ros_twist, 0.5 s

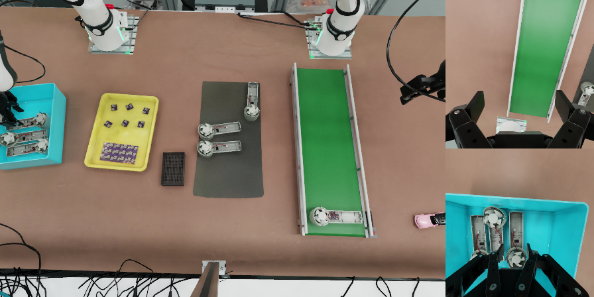R 445 -778 85, 1 -2 -100, -98 -21 -1, 58. L 551 508 466, -4 5 -100, 12 -99 -6, 89. Camera 885 23 1039, -32 0 -95, -2 100 1

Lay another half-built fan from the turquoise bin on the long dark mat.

right_twist: {linear: {x: -0.001, y: 0.000, z: -0.005}, angular: {x: 0.00, y: 0.00, z: 0.00}}
right_gripper: {position: 0.058}
left_twist: {linear: {x: 0.000, y: 0.000, z: 0.000}, angular: {x: 0.00, y: 0.00, z: 0.00}}
left_gripper: {position: 0.089}
